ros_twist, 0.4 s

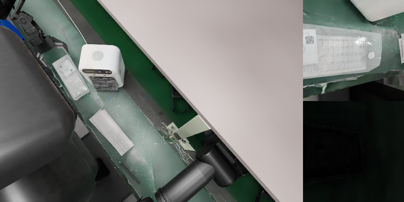R 487 -235 20, 54 15 -83, 2 -99 -17, 77. L 96 469 75, -5 -60 -80, -100 8 0, 106. Camera 191 -128 841, 17 21 -96, 78 -63 0

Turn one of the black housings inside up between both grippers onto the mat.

right_twist: {linear: {x: 0.001, y: -0.003, z: 0.001}, angular: {x: -0.01, y: 0.00, z: 0.00}}
right_gripper: {position: 0.046}
left_twist: {linear: {x: 0.001, y: 0.001, z: 0.001}, angular: {x: 0.00, y: 0.00, z: 0.00}}
left_gripper: {position: 0.107}
